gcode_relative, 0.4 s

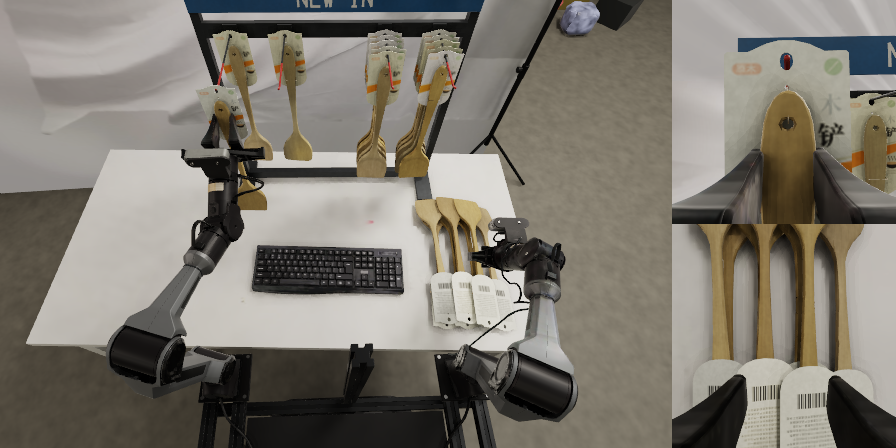R 253 -372 183, 43 0 -90, -3 -100 -1, 44. L 418 252 479, 93 4 37, 4 -100 0, 28. Camera -146 24 1016, 51 0 -86, 0 -100 0

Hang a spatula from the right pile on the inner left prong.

T1 G91 G1 X46.4 Y-13.7 Z-31.2 A5.1 B-2.9 C0.8 S43.4
T2 G91 G1 X2.6 Y0.0 Z-0.5 A0.0 B0.0 C0.0 S0.0
